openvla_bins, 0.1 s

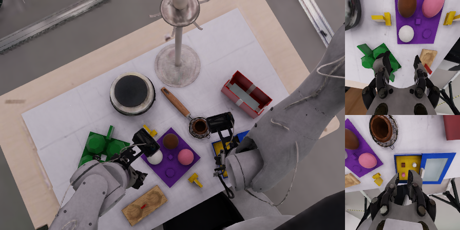R 158 110 953, -6 -2 100, 96 -27 5, 22. L -104 146 935, 22 -3 98, 69 71 -13, 59. Camera 1024, 0 -18 -98

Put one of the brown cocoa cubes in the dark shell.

128 128 128 128 128 128 47 128 128 128 128 128 128 126
